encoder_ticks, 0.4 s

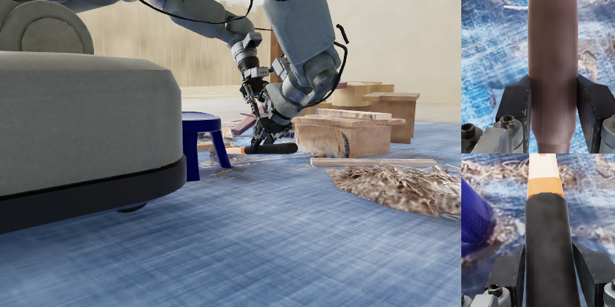R joints -53 59 -11 69 -2 0 -46, 365 -68 48, 13 68 -72, 98 -19 -1, 32. L joints 17 -71 33 -46 9 -8 66, 498 37 110, -13 -49 -86, -94 34 -4, 26. Camera -425 -827 245, 66 72 -19, 74 -68 0
1443,2724,1921,2835,2028,2048,1524,32,2238,1238,2421,1527,2153,1957,2804,26

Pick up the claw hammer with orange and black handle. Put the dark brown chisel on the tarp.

1450,2722,1925,2832,2031,2053,1521,0,2225,1242,2420,1526,2154,1955,2811,0
